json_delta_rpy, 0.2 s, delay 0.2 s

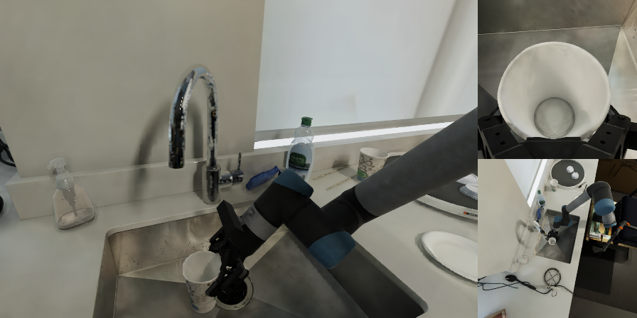R 501 461 -60, 6 65 -75, 100 -8 0, 76. Camera 139 553 399, 84 -36 -41, -37 -93 4

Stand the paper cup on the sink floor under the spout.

{"arm": {"position": {"x": 5.2, "y": 5.1, "z": 0.4}}}
